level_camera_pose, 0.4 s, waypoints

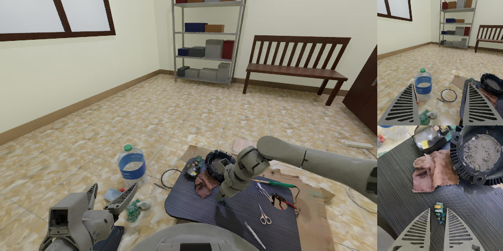R 165 684 425, -13 97 23, 87 0 49, 34. L -230 433 302, 0 34 94, 100 -3 1, 119. Base. Camera 727, 0 55 84, 100 -1 0
R541671356487597523587500549034 L442608325500534594600497501119 B500500500

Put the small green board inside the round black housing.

R540674358487597523588500548036
